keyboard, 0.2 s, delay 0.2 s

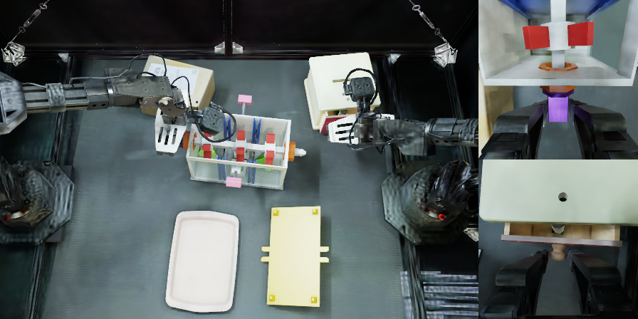R 268 1003 484, -8 88 47, 99 2 14, 24. L -148 959 440, 0 100 1, -11 1 -99, 24. Camera 1066, 0 93 37, 100 0 0

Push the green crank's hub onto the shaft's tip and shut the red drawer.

R> d4 s23 x6 L> x24
